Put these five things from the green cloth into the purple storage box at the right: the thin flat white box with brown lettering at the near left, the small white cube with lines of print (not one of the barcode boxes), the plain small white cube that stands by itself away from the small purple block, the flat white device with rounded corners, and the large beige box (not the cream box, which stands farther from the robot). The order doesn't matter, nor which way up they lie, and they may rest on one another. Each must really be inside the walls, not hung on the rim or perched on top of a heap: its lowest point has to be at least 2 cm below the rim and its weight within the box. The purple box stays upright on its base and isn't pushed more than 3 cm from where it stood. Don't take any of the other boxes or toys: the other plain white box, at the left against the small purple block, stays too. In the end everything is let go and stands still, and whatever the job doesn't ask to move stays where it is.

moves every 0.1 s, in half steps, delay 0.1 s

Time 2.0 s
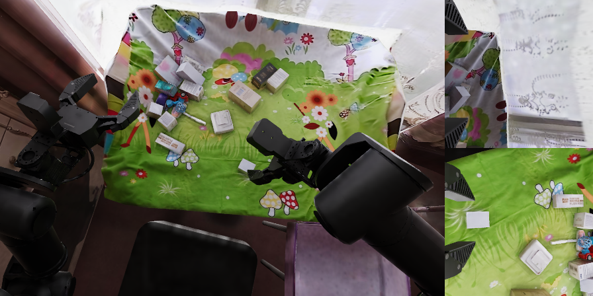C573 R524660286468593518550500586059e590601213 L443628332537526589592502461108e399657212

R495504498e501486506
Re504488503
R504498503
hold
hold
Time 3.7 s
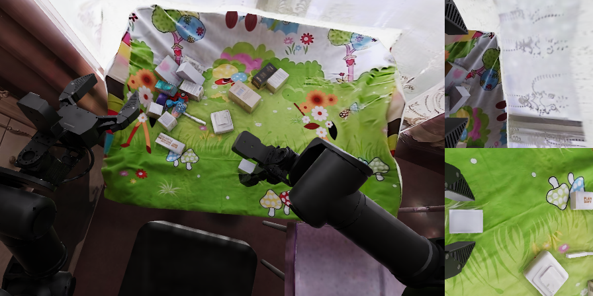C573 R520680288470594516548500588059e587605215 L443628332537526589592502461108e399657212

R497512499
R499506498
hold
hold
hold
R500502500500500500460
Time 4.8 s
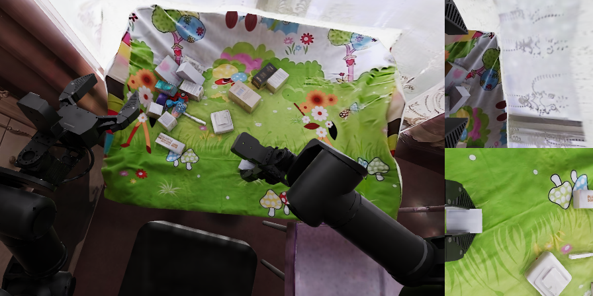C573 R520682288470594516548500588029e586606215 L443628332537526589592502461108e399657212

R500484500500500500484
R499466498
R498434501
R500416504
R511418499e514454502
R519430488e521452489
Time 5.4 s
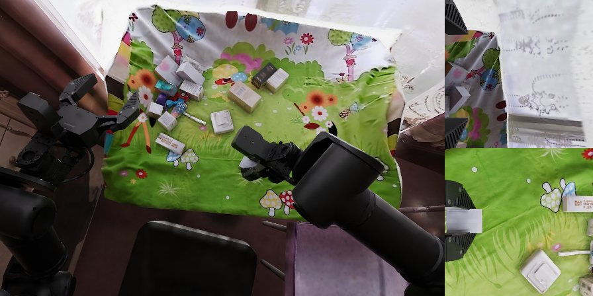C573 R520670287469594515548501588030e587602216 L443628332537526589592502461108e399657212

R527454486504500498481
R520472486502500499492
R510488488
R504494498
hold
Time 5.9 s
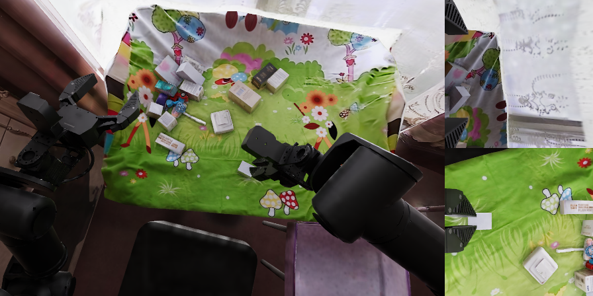C573 R524662284470594516548500588012e591595213 L443628332537526589592502461108e399657212

hold
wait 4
R500500500500500500540
R500500500500500500540
R494520501500502500537
R487538505500502500519
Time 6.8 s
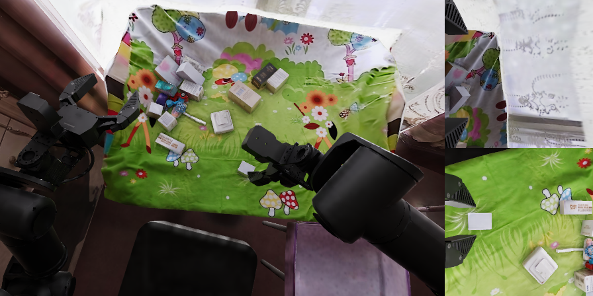C573 R524663284470594517548500588045e591596213 L443628332537526589592502461108e399657212

R481556503498504501509e490518512
R485562505e489520510
R489558501497504499500
R490550503
R491540500
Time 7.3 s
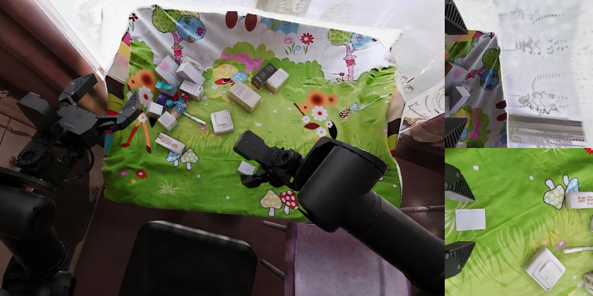C573 R521675286471594518551500586059e589601215 L443628332537526589592502461108e399657212

R494534501
R496528500
R496524500
R498516501
R499508498e503492501
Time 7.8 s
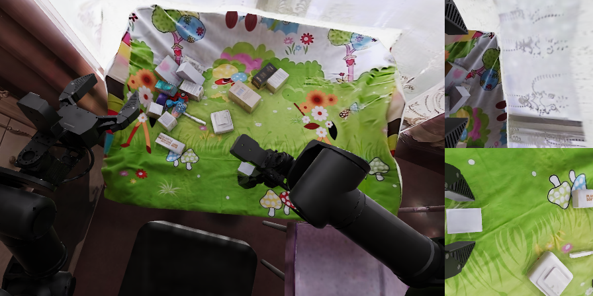C573 R520682286471594517551500586059e587603215 L443628332537526589592502461108e399657212

Re503490501
R504500503
hold
hold
hold
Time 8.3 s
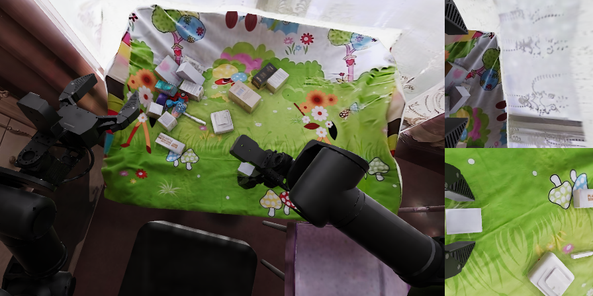C573 R520682286471594517551500586059e587603216 L443628332537526589592502461108e399657212

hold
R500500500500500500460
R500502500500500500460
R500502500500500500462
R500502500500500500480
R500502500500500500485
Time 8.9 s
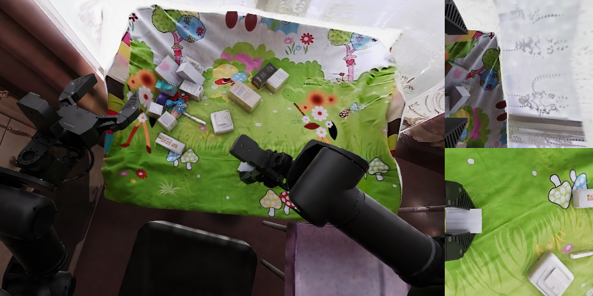C573 R519682287471594517551500586027e587602216 L443628332537526589592502461108e399657212

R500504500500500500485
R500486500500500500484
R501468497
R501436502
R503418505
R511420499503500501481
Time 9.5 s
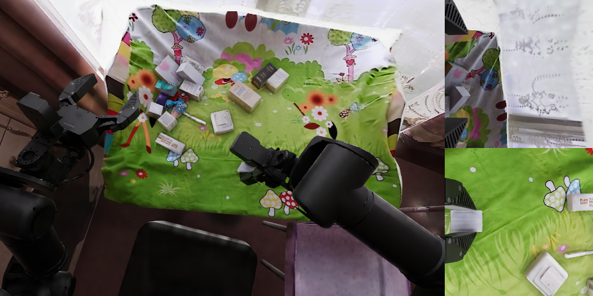C573 R519674285471594516551501586028e588599216 L443628332537526589592502461108e399657212

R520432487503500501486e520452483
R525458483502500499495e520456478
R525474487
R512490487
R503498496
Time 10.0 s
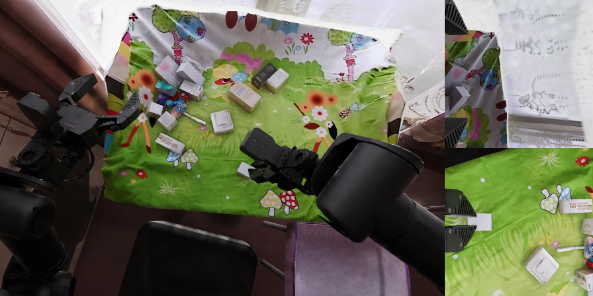C573 R524662282470594517551500586012e592591213 L443628332537526589592502461108e399657212

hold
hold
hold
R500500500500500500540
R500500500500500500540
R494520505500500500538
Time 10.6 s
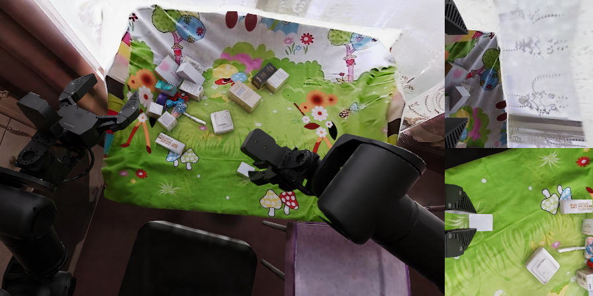C573 R524662282470594517551500586030e592592213 L443628332537526589592502461108e399657212

R488540511500498500520
R486560507497496499509
R485568505
R487564502
R491554500498498501500e494514505
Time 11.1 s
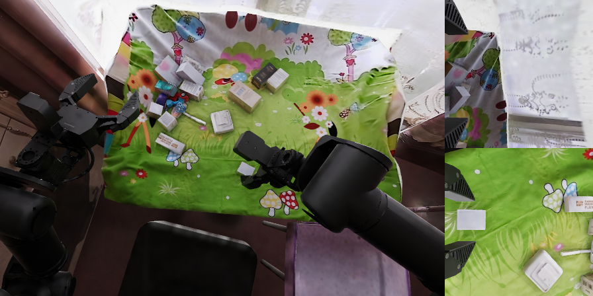C573 R521673285470594517549500587059e590596215 L443628332537526589592502461108e399657212

R493544499e496508505
R497536499
R498528501
R498524501
R500514500
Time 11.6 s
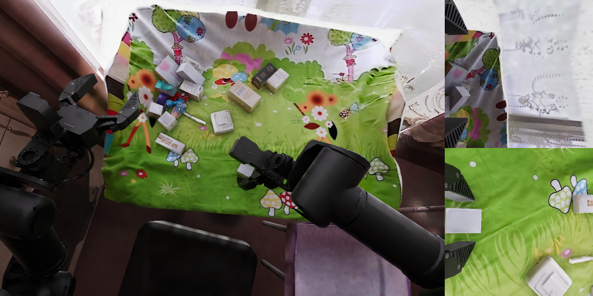C573 R519683286470594517549500587059e589599216 L443628332537526589592502461108e399657212

R500506500
hold
hold
R502502499502500499460
R502502499502500499460
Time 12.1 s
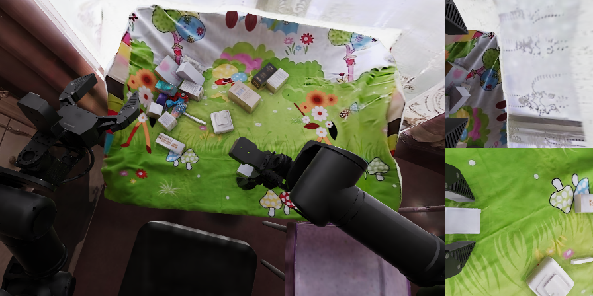C573 R519684286470594517549500587054e588599216 L443628332537526589592502461108e399657212

R501502497500500500460
R502502499500500500469
R502502499499500498473
R502502499497500499474
R502502499498500501474
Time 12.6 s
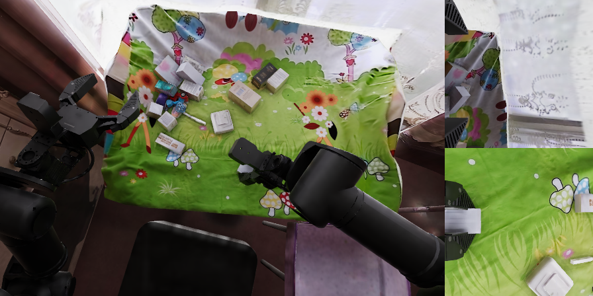C573 R519684286470594517549500587027e588599216 L443628332537526589592502461108e399657212

hold
R501504497
R501504497
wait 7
R501484497
R501466497
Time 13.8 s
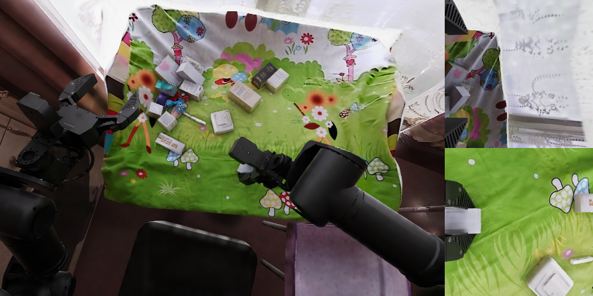C573 R519684286470594516549501587028e588599216 L443628332537526589592502461108e399657212

R502436504
R503416505
R513418498
R521430489
R523456484
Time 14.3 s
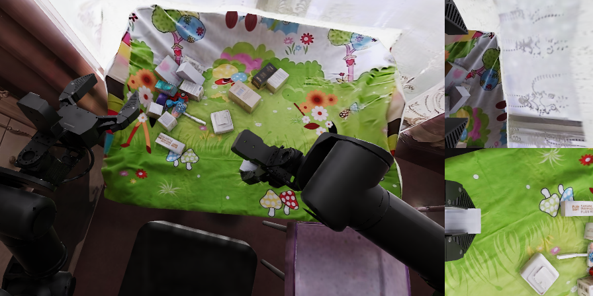C573 R520668284469594516548501587028e590593216 L443628332537526589592502461108e399657212

R520472486
R511486490
R505492497
R500496500
hold
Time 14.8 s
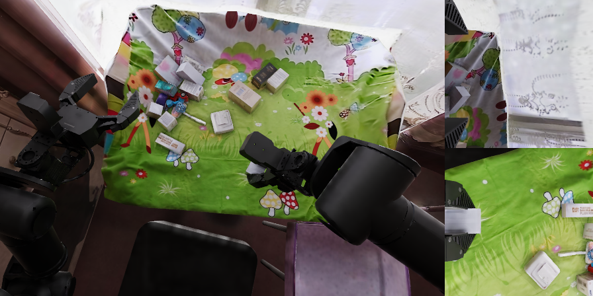C573 R523664281470594516549500587028e593590210 L443628332537526589592502461108e399657212

hold
R515498486500504500490
R532498470500506500490
R561500444501514497490
R578498424499522498490
R592498413499530498490
R598500410500534500490
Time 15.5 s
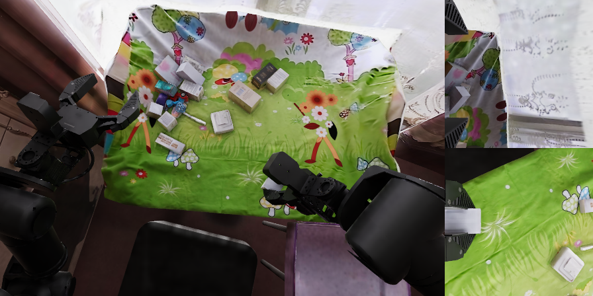C573 R536663269473594520559500580028e597586193 L443628332537526589592502461108e399657212

R599502404499536498490
R599502404499538498490
R597502404497542499490
R599502400497544499490
R599502403497544499490
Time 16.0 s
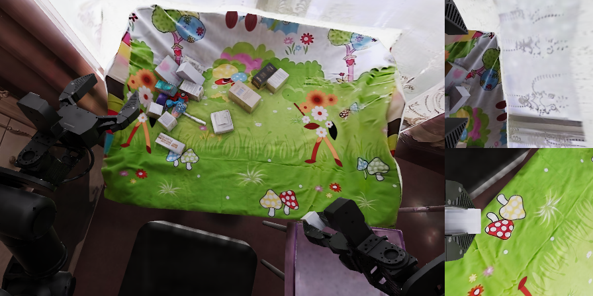C573 R562663246482594528583500555028e594571156 L443628332537526589592502461108e399657212

R598504401496544500490e427432396
R597502404497542499490e422436414
R601504399496542497490
R598504398497542499490
R598502401498540501490
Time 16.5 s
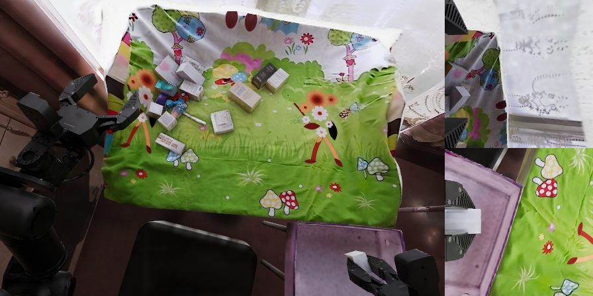C573 R587663222494595531598500521028e577558132 L443628332537526589592502461108e399657212

R589520414498534501490
R579540426497528499490
R550576448498522501490
R531602464500520500490
R507620483499510503490
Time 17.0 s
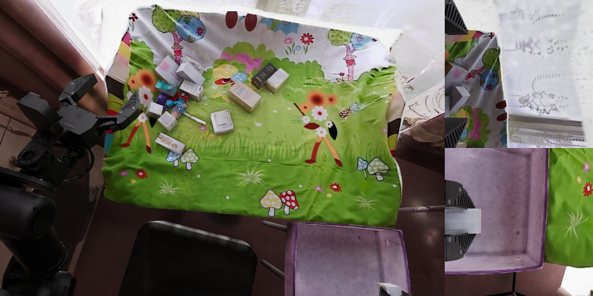C573 R606674204503595531600499494028e571559126 L443628332537526589592502461108e399657212

R499626494e555552537
R493610499e550544542
R493592495
R498570496
R497554499
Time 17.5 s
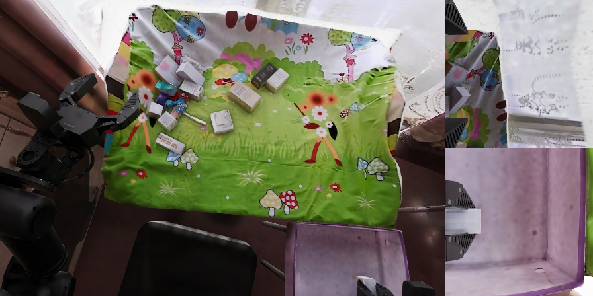C573 R607701202503595531600500492028e582571133 L443628332537526589592502461108e399657212

R499536498
R500526500
R501514502
R501506502
R501500502
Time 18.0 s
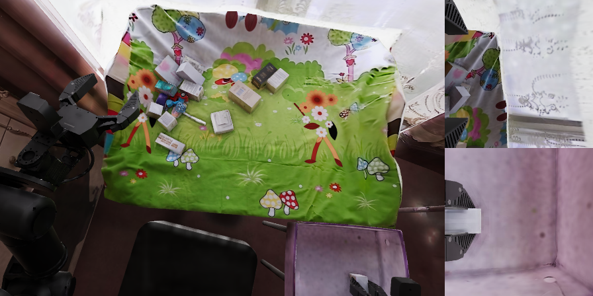C573 R607709202502595530600500492028e585575137 L443628332537526589592502461108e399657212

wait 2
R500498500502500499518
R500498500502500499518
R500500500500500500515
R500500500500500500506
hold
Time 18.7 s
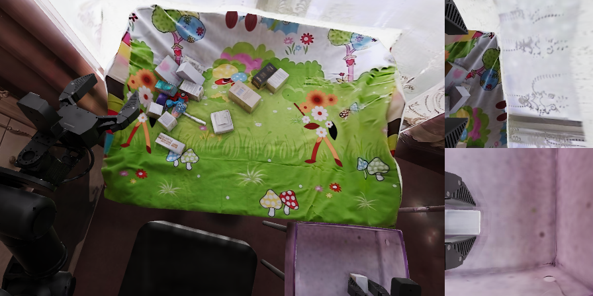C573 R607709202503595531600500492044e585575136 L443628332537526589592502461108e399657212

hold
hold
R500478500500500500538
R500456500500500500538
R501418502500500500528
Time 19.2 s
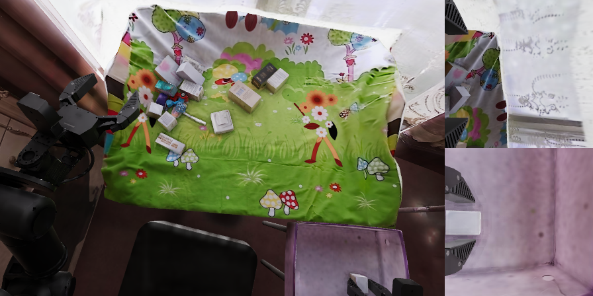C573 R607706202503595531600500492062e583573135 L443628332537526589592502461108e399657212

R501388502500500500511
R505370504
R502364504
R489378519502496499500e457432486
R477394534503494496500e470444498
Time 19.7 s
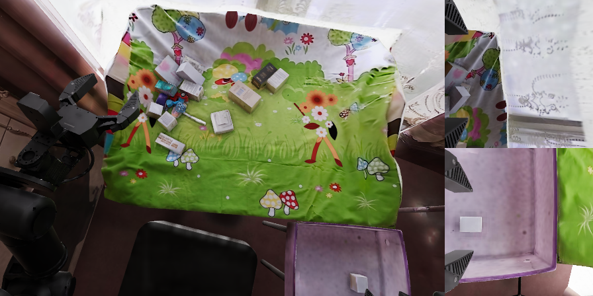C573 R605677203502595531600501492082e573560127 L443628332537526589592502461108e399657212

R451430559501494497500
R434458581502494499500
R415482597503490501500
R411492604504490500500
R406498606504488500500
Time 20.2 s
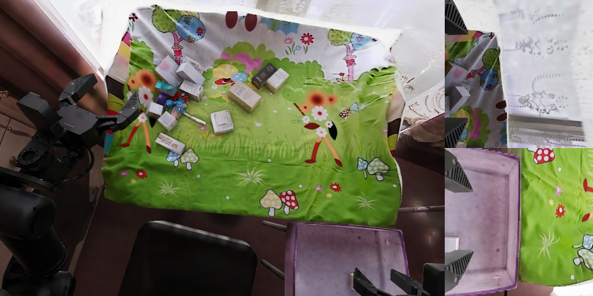C573 R591664221502595533600500495082e576556132 L443628332537526589592502461108e399657212

R407498604503488501500
R404500603504488503500
R406500602503488501500
R406502602503488501500
R405502604504486503500
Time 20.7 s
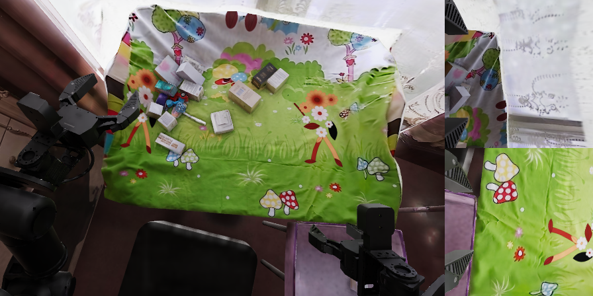C573 R568663247500594535600499503082e593569155 L443628332537526589592502461108e399657212

R404500603504488503500
R404500603505490502500
R402500604505488504500
R402500604505490504500
R406498606504490503500e462584632
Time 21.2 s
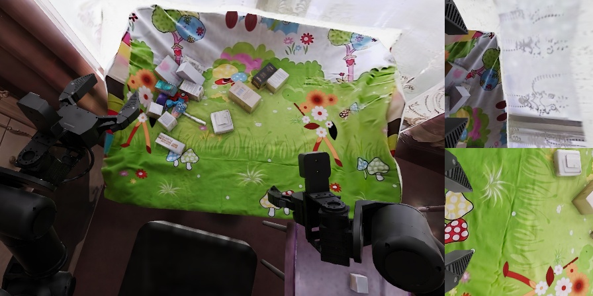C573 R545664273496592538599499512082e598589189 L443628332537526589592502461108e399657212

R403500601504490503500e448576627
R403500601504492503500
R405500600501492502500
R409498603503492501500
R410498602503494501500
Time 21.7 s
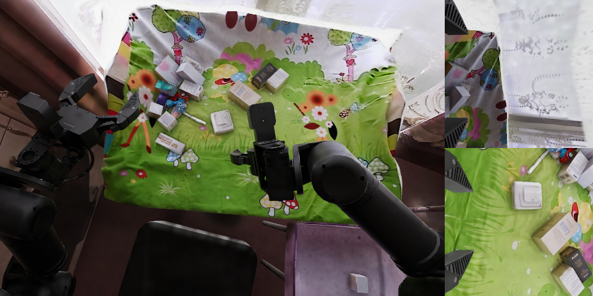C573 R521664300492591540598500520082e584604220 L443628332537526589592502461108e399657212

R421500587501496502500
R431498576503496501500
R455498552
R467500532
R486502516e478506514
